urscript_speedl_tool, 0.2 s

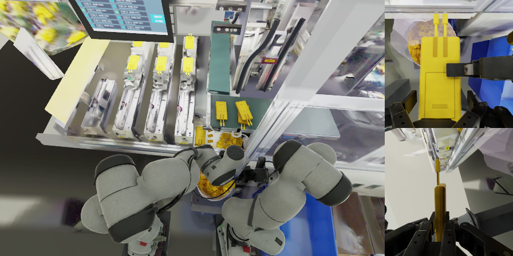R 241 1031 339, -99 11 12, 7 96 -28, 18. L 213 1024 300, 11 99 -1, 99 -11 -13, 88. Camera 1206, 1 85 52, 100 -2 0

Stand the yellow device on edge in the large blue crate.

speedl(in_tool([0.001, 0.002, -0.001, 0.00, 0.00, 0.00]), a=5) # right
rq_move(254) # right
speedl(in_tool([0.010, -0.003, -0.118, 0.00, 0.00, 0.00]), a=5) # left
rq_move(1) # left
